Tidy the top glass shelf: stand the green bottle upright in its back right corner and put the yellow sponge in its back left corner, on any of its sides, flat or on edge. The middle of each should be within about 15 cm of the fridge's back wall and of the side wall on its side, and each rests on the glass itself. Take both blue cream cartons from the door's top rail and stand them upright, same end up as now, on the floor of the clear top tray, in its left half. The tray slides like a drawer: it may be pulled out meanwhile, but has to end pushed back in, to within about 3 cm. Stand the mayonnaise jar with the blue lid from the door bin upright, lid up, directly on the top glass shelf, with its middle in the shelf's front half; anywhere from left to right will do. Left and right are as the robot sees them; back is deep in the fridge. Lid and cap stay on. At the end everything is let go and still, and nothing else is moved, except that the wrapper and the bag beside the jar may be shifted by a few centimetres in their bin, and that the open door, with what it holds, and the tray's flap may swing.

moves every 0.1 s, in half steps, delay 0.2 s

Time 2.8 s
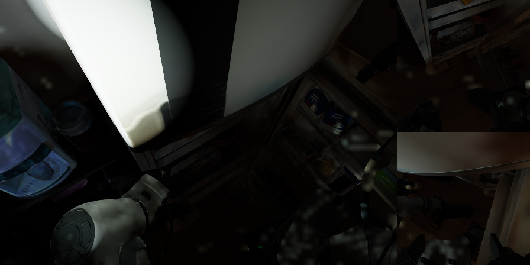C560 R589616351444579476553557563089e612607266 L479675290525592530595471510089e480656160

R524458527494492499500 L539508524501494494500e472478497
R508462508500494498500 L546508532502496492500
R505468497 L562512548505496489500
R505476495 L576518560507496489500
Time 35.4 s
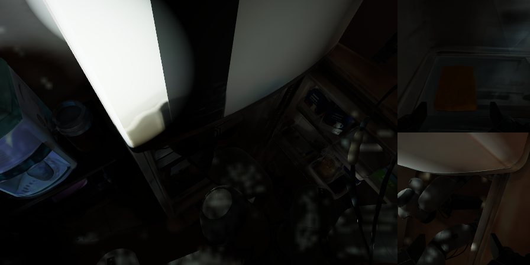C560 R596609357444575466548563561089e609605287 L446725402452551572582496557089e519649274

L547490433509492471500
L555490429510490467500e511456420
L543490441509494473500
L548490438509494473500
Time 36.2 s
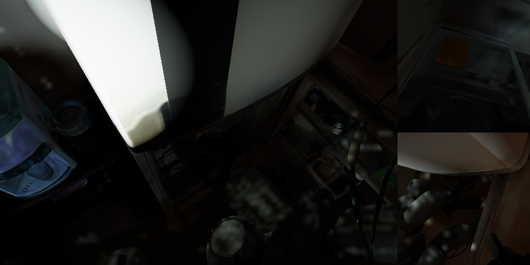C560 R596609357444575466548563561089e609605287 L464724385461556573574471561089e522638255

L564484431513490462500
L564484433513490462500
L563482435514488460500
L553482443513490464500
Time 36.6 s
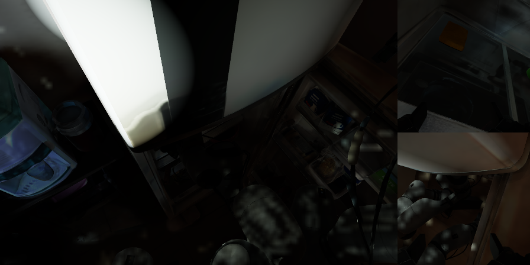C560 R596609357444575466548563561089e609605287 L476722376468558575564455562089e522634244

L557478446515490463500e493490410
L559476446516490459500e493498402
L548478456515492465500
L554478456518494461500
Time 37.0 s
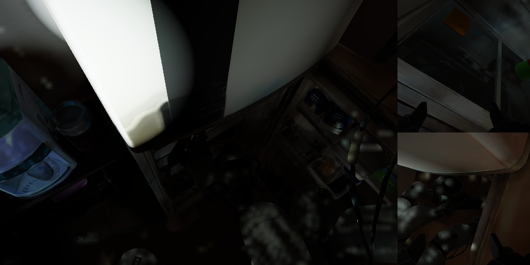C560 R596609357444575466548563561089e609605287 L486721368474558577552441562089e521631233

L560474459519494457500
L562466468524494452500
L562460474527494449500e500542393
L558456481529498448488
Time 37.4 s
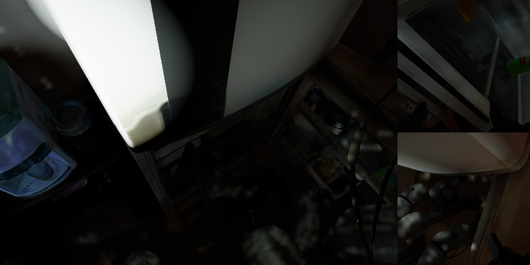C560 R596609357444575466548563561089e609605287 L496719360482558579536429560089e519630222

L555452487529498449488
L551448492529500449490
L552442496529502448500e505584394
L556438499527506447500e502580400
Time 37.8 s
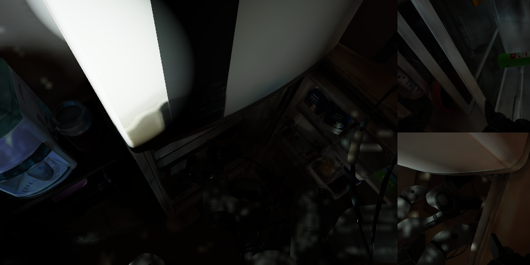C560 R596609357444575466548563561089e609605287 L506716355494554584513417555077e517632211

L556436497526508447500
L559432496521512448500
L563428495518514445500e487558419
L565426495511516445500e482544430
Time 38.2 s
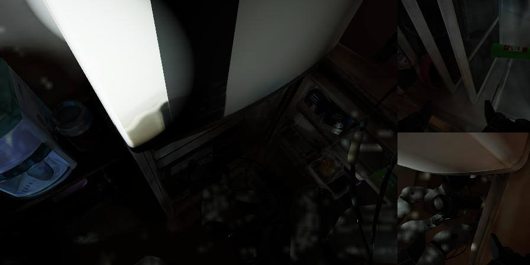C560 R596609357444575466548563561089e609605287 L516712354508548587491413549076e516636201

L565426493507518446500
L570424493502524449500
L572424491500526451500e477504461
L575426490493530453500e473484477
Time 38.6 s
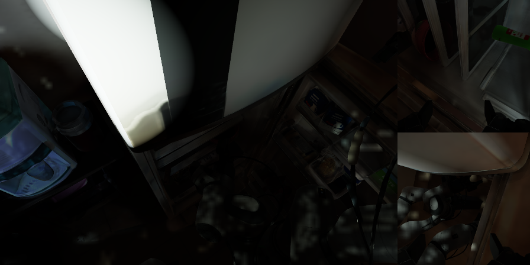C560 R596609357444575466548563561089e609605287 L526706353526542587471417548076e513638194

L575432488488532456500
L578430486483534459500
L580430485479536460500
L588424485473534460500
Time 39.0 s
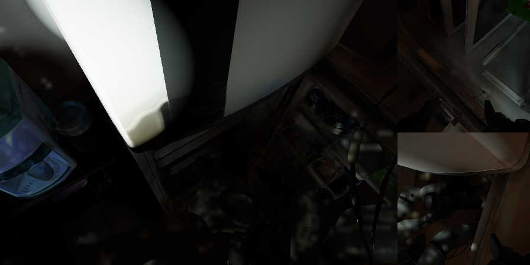C560 R596609357444575466548563561089e609605287 L538697352546538580460428557076e510635193

L595420484471532460500
L609408486467526457500e435404554
L619398486465522456500
L627386488465514456500
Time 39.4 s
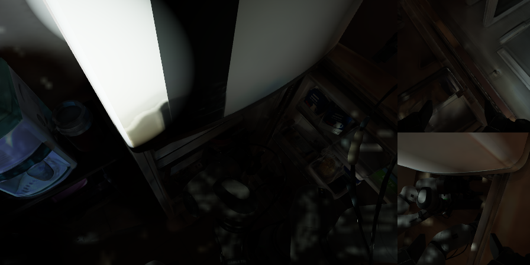C560 R596609357444575466548563561089e609605287 L548690350562538568459442570076e505626196

L629378486465508456500
L627372488465498456500
L625372487465492458500
L621370487467486459500
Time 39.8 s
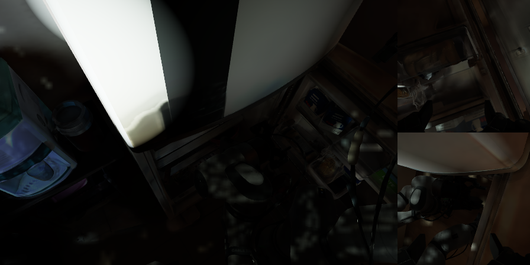C560 R596609357444575466548563561089e609605287 L568676348575536555454469583076e497615204

L619372486469482459500
L584406492480486472500
L550438496490492483500
L520466501496496491500
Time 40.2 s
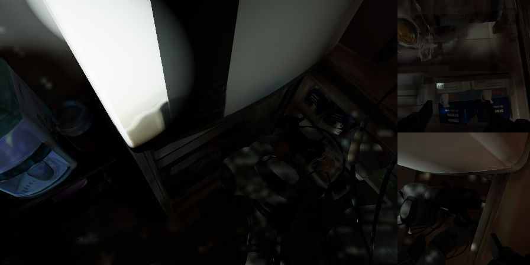C560 R596609357444575466548563561089e609605287 L585660346578530555444494583076e493611208

L505480505
L503484505
L505484503
L505484503
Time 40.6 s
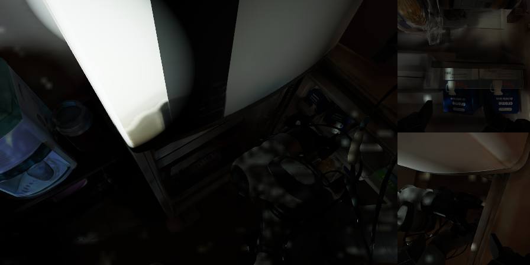C560 R596609357444575466548563561089e609605287 L589656345578529556442501581076e492610209

L503486503
L501492502
L499496504
L498498501
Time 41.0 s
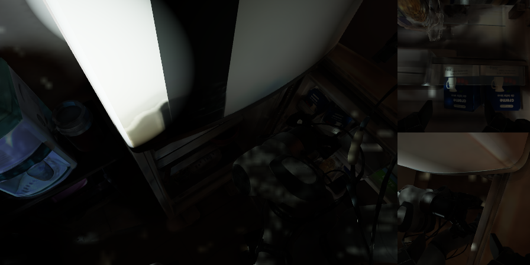C560 R596609357444575466548563561089e609605287 L590654345578528556442501581076e492609209

hold
hold
hold
L504496499498492508495
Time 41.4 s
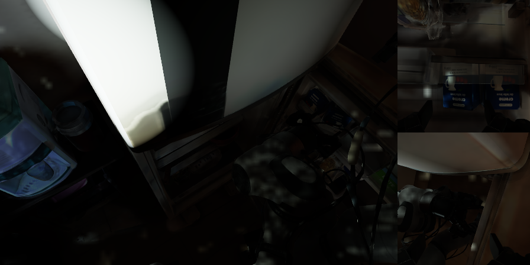C560 R596609357444575466548563561089e609605287 L589654346578528556442501581076e492609210

L509494496492484515495
L514492493490482516500
L520490493486484513500
L517492496487488509500
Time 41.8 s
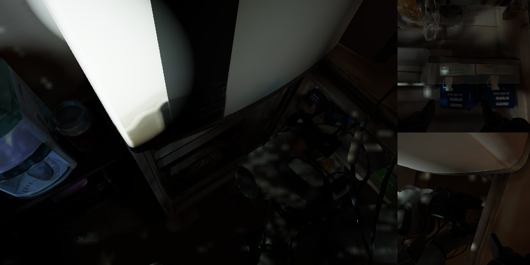C560 R596609357444575466548563561089e609605287 L589654346574531560437499578071e492609210

L514496501486490507500
L512498503486492505500
L511498505486492505500
L514498503487494503500
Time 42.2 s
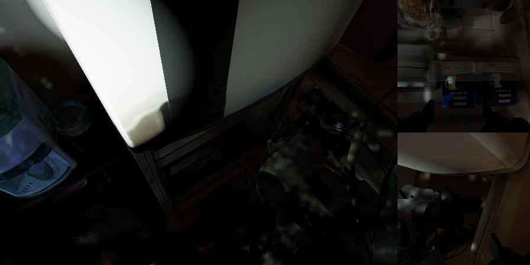C560 R596609357444575466548563561089e609605287 L591652345566538565431496572071e491608213

L516500502485494502500
L514502501487494501500
L508510500487492503500
L505518497488492505500e541534450
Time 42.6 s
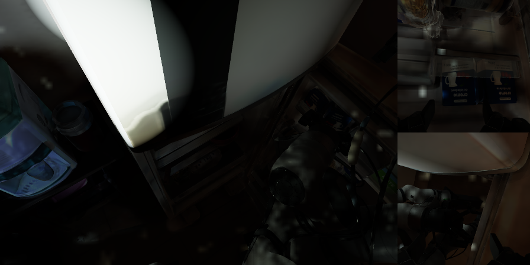C560 R596609357444575466548563561089e609605287 L593650345562543566428497570071e488605218

L503522497489492510500
L498520501493488511500
L497516503493488513500
L499514506493486511500
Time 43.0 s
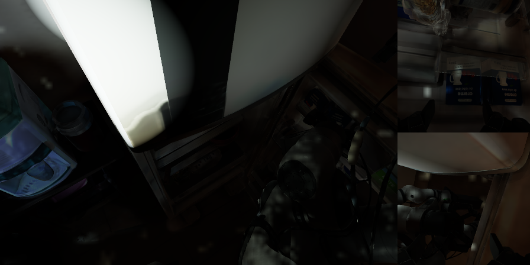C560 R596609357444575466548563561089e609605287 L595650345561546564427502568071e491607216

L500512510493488511500
L501510513496490509500
L501510513496492507500e543540476
L500508510497494505500e531530483
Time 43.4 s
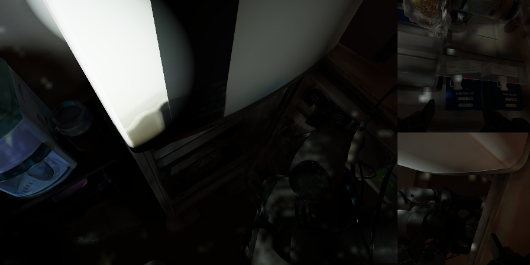C560 R596609357444575466548563561089e609605287 L596652345557550565424501565071e496612210

L501506506497496505500
L501504502
L500502500
hold
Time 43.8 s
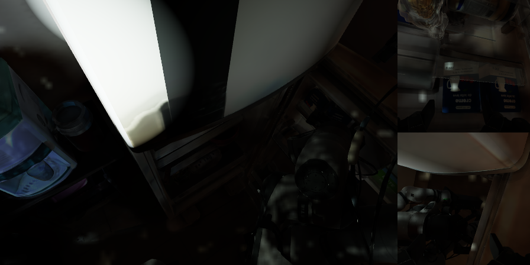C560 R596609357444575466548563561089e609605287 L596653347554552566423500563071e500615208

hold
hold
hold
hold
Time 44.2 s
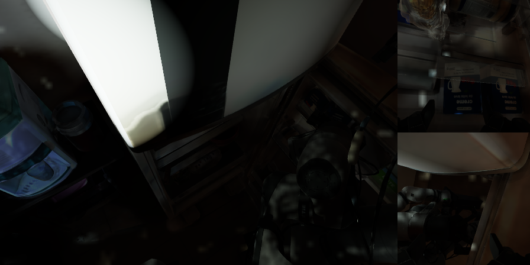C560 R596609357444575466548563561089e609605287 L597653347554552566422500563071e501616208

hold
hold
hold
hold
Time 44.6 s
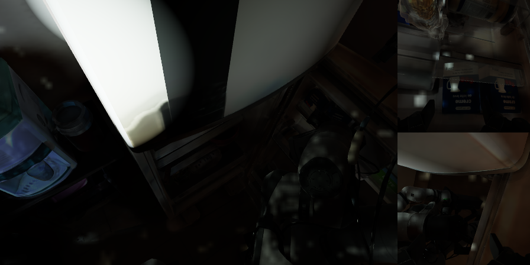C560 R596609357444575466548563561089e609605287 L596653347553553566422500562071e502617207

L505504505
L508508510
L511512515
L516516518
L520518519e522512518
L522516518e522512518
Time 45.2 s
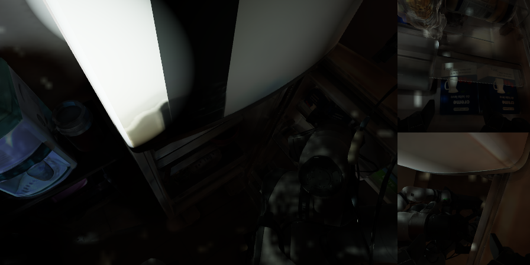C560 R596609357444575466548563561089e609605287 L596654348552554566422499562071e503617208

L523514516
L523512516
L521510514
L520508511
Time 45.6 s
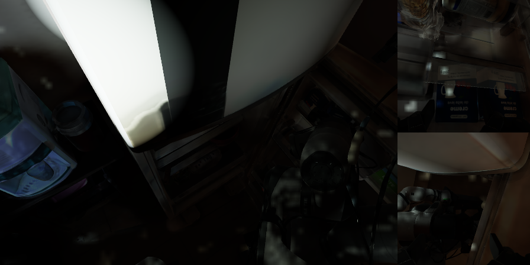C560 R596609357444575466548563561089e609605287 L598656351551554566421499562071e505618210

L515504506
L514500503
L512498501
L511498499
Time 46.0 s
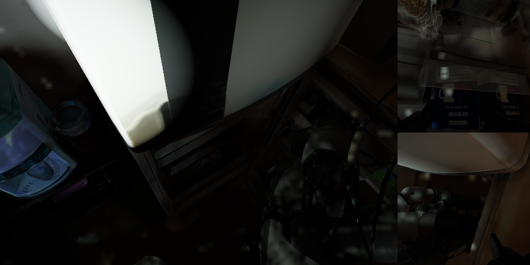C560 R596609357444575466548563561089e609605287 L599658353551555566421499561071e507619212

L511498499503504497460
L511500499503504497460
L508500500504504499460e504504499
L504500501502502499460e504504499
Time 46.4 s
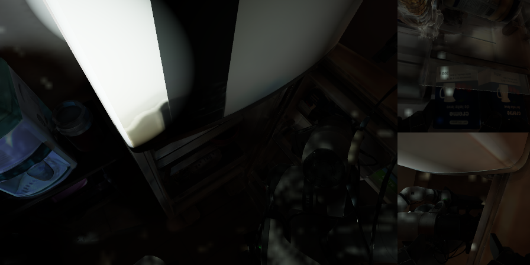C560 R596609357444575466548563561089e609605287 L600657353552554566421500562065e507620212

L504500501502500500460
L504500501502500500460
L502502500500500500460
L502502499
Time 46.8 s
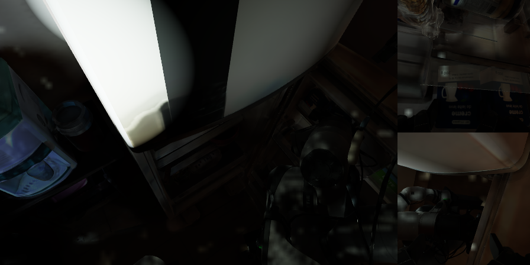C560 R596609357444575466548563561089e609605287 L600657353553553566422499563060e507620212

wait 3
L500498498
L500494498500502500490
L501492494500510500490
L500490492500516500490
L500490490498524500490
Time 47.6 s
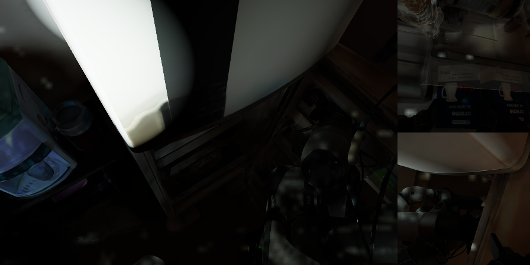C560 R596609357444575466548563561089e609605287 L600657353553553566422499563060e508620212

L499490485496530499490
L498490483495536497490
L498492483495538497490
L496494483495534497490
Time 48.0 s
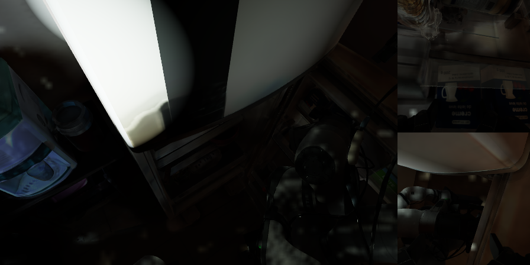C560 R596609357444575466548563561089e609605287 L601657352557552563428497569060e506617214

L494498484495532497490
L494502484495524497490
L493506486495520497490
L493506488495514497490
